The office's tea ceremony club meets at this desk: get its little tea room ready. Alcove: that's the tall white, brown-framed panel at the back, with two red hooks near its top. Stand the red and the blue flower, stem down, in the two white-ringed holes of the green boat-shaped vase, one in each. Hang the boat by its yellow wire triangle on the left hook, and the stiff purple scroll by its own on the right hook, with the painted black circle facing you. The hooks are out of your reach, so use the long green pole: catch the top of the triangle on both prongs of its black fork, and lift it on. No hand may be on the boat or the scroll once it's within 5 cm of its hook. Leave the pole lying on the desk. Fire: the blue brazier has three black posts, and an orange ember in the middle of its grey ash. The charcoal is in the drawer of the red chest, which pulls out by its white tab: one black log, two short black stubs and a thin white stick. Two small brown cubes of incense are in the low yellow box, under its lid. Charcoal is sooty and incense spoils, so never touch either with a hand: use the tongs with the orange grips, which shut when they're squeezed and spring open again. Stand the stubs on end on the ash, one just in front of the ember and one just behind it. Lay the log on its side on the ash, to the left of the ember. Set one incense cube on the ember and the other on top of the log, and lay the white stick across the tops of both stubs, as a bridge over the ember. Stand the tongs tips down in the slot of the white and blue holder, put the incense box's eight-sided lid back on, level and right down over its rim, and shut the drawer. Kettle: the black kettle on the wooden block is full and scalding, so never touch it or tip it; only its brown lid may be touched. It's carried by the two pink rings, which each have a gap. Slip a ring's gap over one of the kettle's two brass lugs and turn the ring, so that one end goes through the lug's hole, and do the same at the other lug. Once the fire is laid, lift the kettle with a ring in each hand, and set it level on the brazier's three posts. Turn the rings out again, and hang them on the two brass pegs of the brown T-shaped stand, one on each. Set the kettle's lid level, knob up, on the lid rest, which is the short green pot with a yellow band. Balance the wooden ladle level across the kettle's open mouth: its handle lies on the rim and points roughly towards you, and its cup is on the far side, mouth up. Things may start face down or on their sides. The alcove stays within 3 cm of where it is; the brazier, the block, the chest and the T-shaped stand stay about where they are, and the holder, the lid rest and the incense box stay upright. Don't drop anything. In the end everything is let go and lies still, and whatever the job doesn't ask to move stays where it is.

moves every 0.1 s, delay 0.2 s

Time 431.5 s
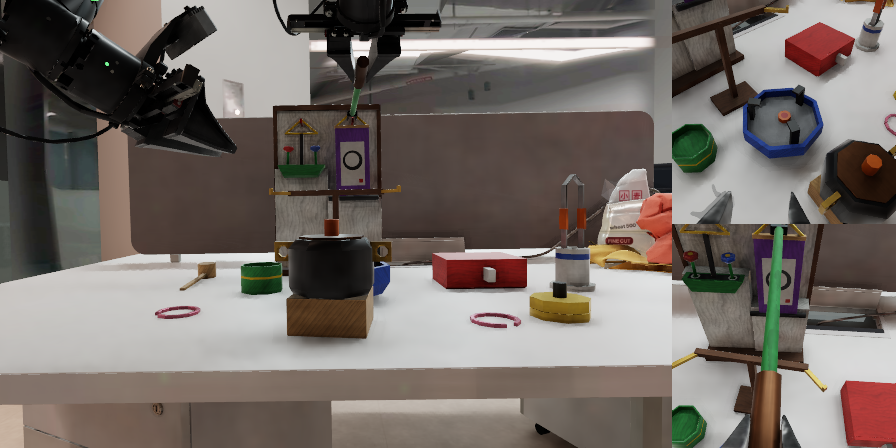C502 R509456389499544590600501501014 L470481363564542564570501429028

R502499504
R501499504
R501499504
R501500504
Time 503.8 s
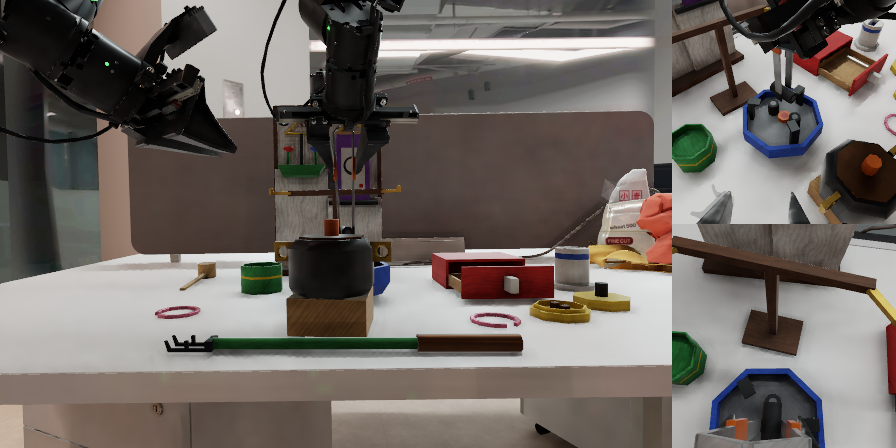C502 R502486392495571570600500507029 L470481363564542564570501429028

R495505500
R498507500
R498508500
R498508500
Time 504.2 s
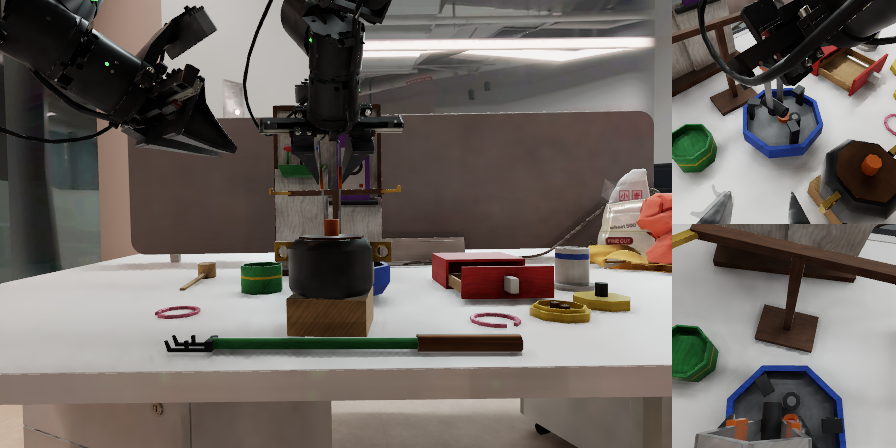C502 R498489392495571570600499508029 L470481363564542564570501429028

R497506500
R497506501
R497506501
R498505500
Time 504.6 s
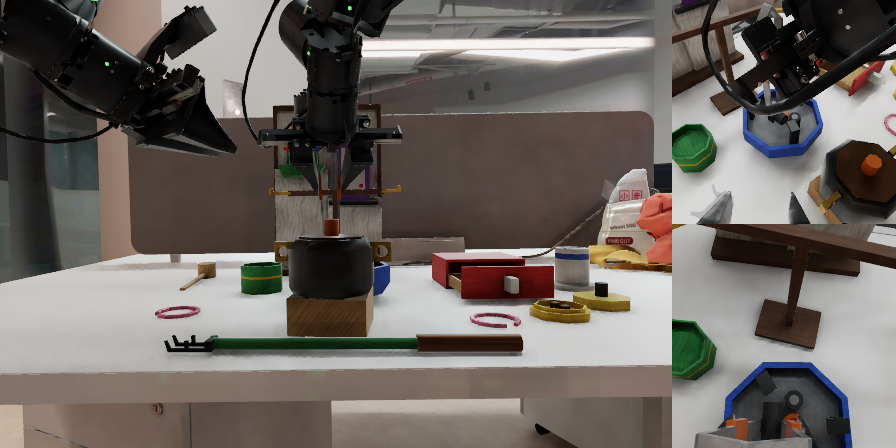C502 R498492392495572570600499508029 L470481363564542564570501429028

R499502500
hold
hold
hold
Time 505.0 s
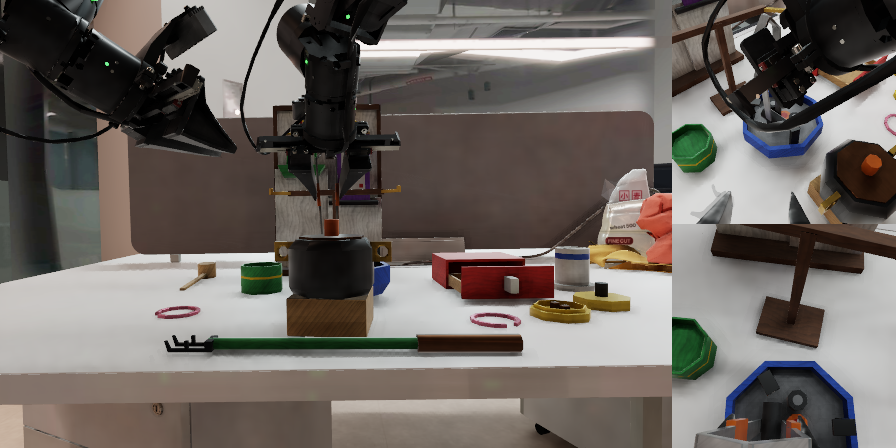C502 R497494392495571570600499508029 L470481363564542564570501429028

R499500500
R500502500
R500504499
R500503499
R500502500
R500502500
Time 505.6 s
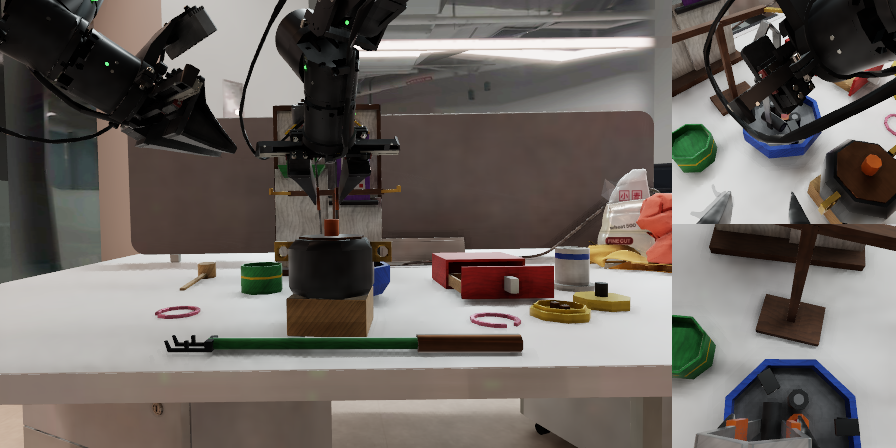C502 R497496392496572570600499508029 L470481363564542564570501429028

R500502500
R500501500
hold
hold
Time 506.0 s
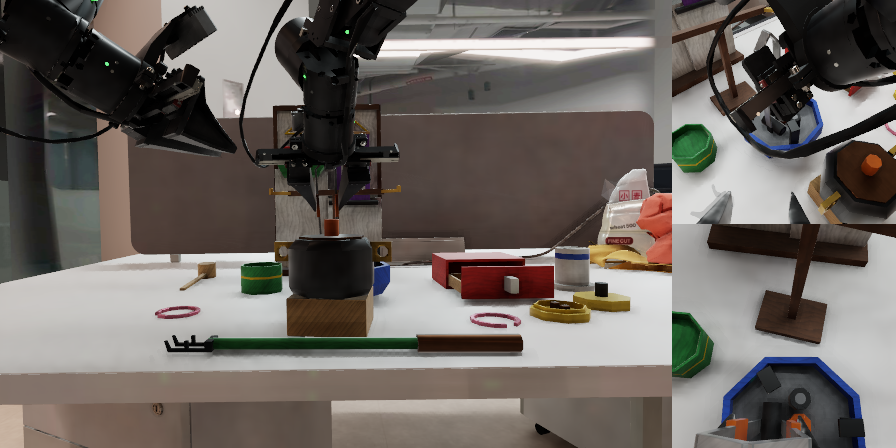C502 R497497392496571570600499507029 L470481363564542564570501429028

hold
hold
R500500499500500500514
R500500499500499500507
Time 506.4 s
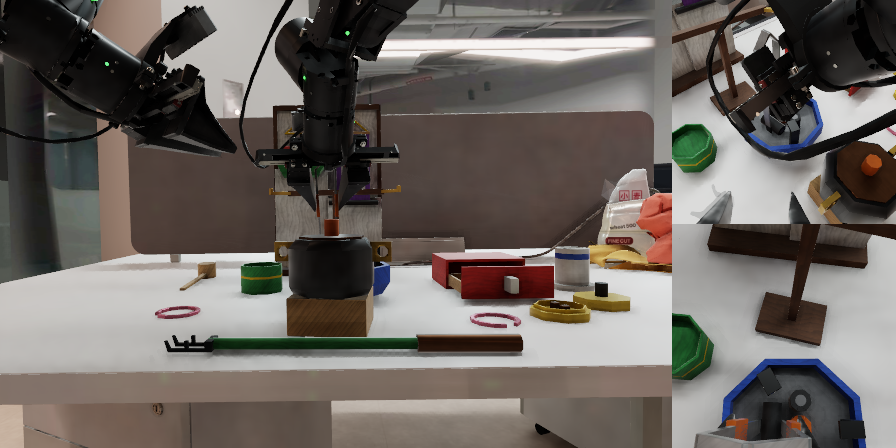C502 R497497392496571570600499507029 L470481363564542564570501429028

hold
R499498501
R500497501
R500498501
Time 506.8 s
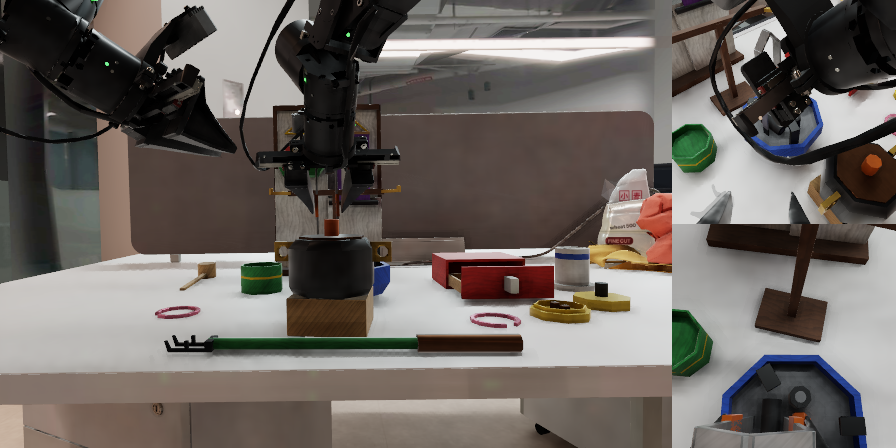C502 R497498392496571570600499507036 L470481363564542564570501429028

R500498501
R500500500500500500493
R500500500500500500493
hold
